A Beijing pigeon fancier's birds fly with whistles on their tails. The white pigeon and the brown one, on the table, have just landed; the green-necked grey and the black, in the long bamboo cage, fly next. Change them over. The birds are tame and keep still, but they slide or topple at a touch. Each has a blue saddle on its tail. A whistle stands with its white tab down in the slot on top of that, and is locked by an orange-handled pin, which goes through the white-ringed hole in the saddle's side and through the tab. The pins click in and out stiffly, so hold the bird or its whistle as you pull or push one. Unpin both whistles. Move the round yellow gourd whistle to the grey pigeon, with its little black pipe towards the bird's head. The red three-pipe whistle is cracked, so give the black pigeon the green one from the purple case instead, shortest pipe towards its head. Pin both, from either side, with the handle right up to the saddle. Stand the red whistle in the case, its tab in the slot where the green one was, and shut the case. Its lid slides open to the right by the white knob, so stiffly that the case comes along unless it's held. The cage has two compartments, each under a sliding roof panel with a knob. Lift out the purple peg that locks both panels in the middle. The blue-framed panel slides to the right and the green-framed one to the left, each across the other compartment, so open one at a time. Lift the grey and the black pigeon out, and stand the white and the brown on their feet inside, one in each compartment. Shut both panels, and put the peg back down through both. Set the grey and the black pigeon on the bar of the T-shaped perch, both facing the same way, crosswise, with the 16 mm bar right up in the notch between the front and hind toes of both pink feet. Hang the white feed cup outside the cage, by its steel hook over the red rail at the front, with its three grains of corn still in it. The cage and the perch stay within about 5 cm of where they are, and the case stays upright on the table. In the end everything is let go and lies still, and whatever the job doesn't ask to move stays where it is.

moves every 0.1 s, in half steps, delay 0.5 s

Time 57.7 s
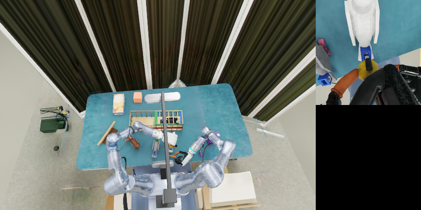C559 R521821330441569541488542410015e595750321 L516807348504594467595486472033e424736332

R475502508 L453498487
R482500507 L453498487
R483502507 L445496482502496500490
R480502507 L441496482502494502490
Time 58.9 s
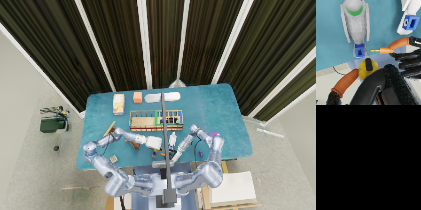C559 R504822333440570539490542410015e582752328 L488802339505595469597488480033e399728316

R494500506 L494514496
R494500504 L492512495
R494502502 L494508498
R494500502 L498502498
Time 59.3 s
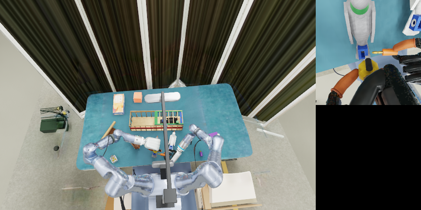C559 R503822333440570539490542410015e582752329 L486806338506595468597488481033e398731315

R496500504
R498500504
R498502504
R496500502
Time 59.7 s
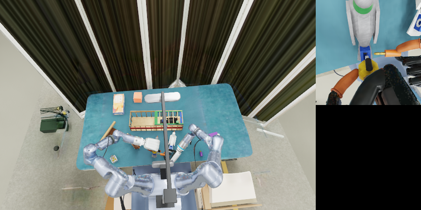C559 R502822334440570539490542410015e581752329 L485808338506595468597488481033e398732314

R496500502
R498500502
R498502504
R498502504
R498502504
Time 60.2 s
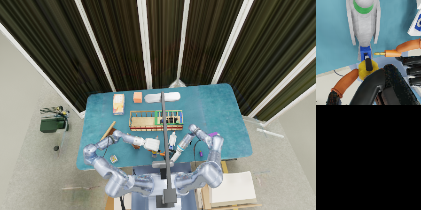C559 R502822334440570539490542410015e581752329 L485808338506595468597488481033e398732314

hold
hold
L500506500
L498512500500498500490
L498516500
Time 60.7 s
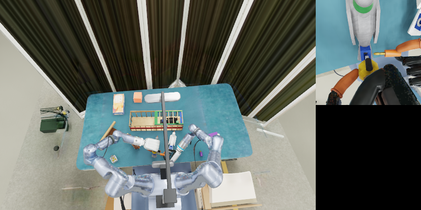C559 R502822334440570539490542410015e581752329 L485808338506595468597488481033e398732314

L500516500
L502514500
L502514500
L500510500
L500512498
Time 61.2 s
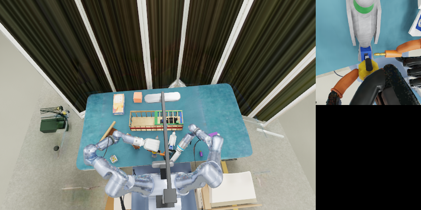C559 R502822334440570539490542410015e581752329 L485809338506595469597488481033e398733314

L500514498
L500514498
L502506500
hold
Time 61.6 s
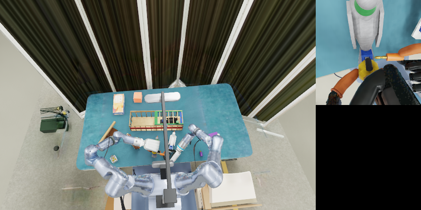C559 R502822334440570540490542410015e581752329 L485812338506595469598488482033e399735314

hold
hold
R500502500
R500504502
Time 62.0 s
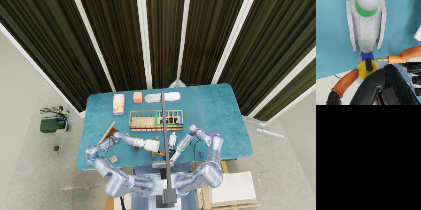C559 R502822334440570540490542410015e581752329 L485814338506595469598488482033e399736314

R496502502
R490500501
R486500501
R486500501
R488500501
R486500503
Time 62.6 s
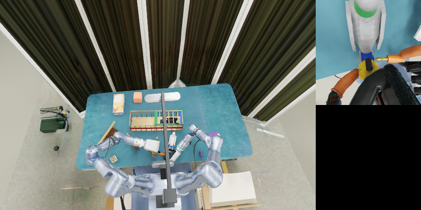C559 R502822334440569540489543410015e580752329 L485814338506595469598488482033e399737314

R484500503
R486500503
R492500503
R490500503
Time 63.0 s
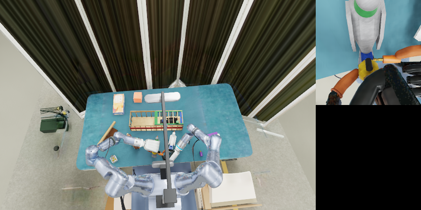C559 R499822335440569540490542410015e579753330 L485814338506595468598488482033e400737314

R488500503
R486500503
R486500503
R490500503
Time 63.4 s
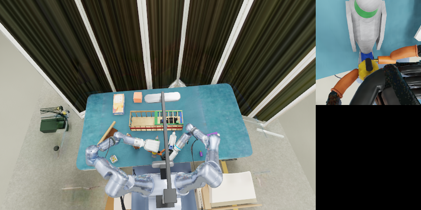C559 R497822335440569540490542410015e577753330 L485814338506595468598488482033e400737314

R494498502
R496498502
R496498502
R496498502
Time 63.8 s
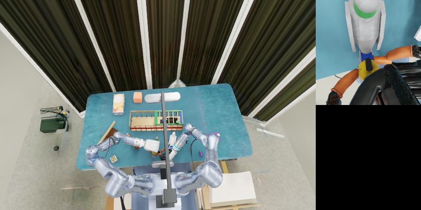C559 R495822335440570539490542410015e575753331 L485814338506595468598488482033e400737314

R496498502
R496498502
R496498502
R496498502
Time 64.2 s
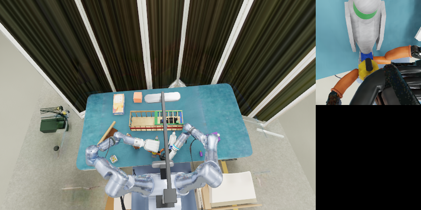C559 R494823335440570539490542410015e574753331 L485814338506595468598488482033e400737314

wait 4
R498498502500502502524 L500500500500500500524
R498498502500502502524 L500500500500500500524
R498498502500500502516 L500500500500500500520
R506502496500498498505 L498504498500502502506
R506502494
R508504497 L496502500
R510506499 L496504500
R530506494 L496474500
R551504489 L496444502
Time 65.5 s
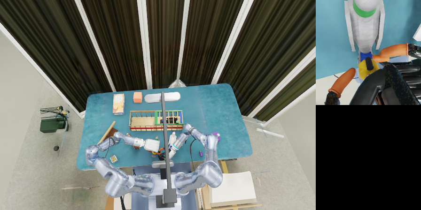C559 R493822336440569541488543410029e574753331 L485814338506595468598487482046e400737314

R570500479 L497452522516498501509
R573492463 L497480538530496502509
R556496472 L496498526524496504506
R544498477 L498504530526496504510
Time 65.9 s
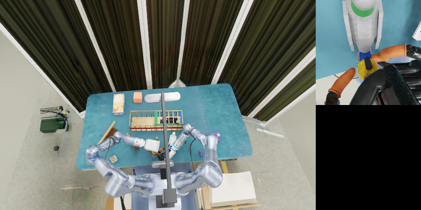C559 R493822336439568540488543410029e575753331 L485813337506595468597487481047e399736314

R540496473 L499510540534496504509
R540498475 L501510544538494505512
R531500482 L505510538534496502510
R523502490 L502506524522498501507
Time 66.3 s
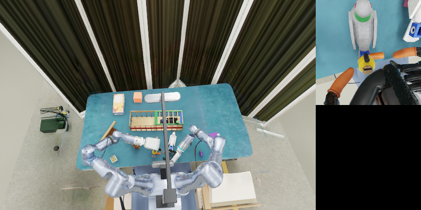C559 R503820332439568540489543410029e585752327 L486806341506598479598490481052e396731312

R519504491 L499514514512498503500
R515504493 L499520510510498503500
R513504493 L499522508506498500500
R512504495 L498520506504500500500
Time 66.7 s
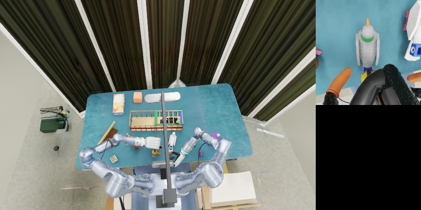C559 R509819327439568540489543410029e591750324 L487807349504600503598496482063e394733309

R512504495 L498518506504500502500
R512504495 L498516504506500502500
R512506495 L496516506e503520488
R512506495 L496516506504498500500
